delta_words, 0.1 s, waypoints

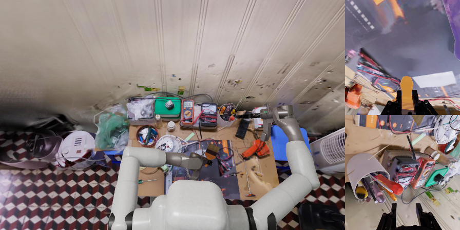R 387 1090 504, -62 74 28, -78 -55 -29, 35. L 214 1288 293, 39 89 24, -84 25 47, 19. Camera 1361, -1 90 43, 100 1 0

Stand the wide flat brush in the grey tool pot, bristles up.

R left 23 up 1 near 41 tipnear 9 tipleft 9 close 3 L up 33 away 51 tipaway 9 cw 15 tipright 4 close 19
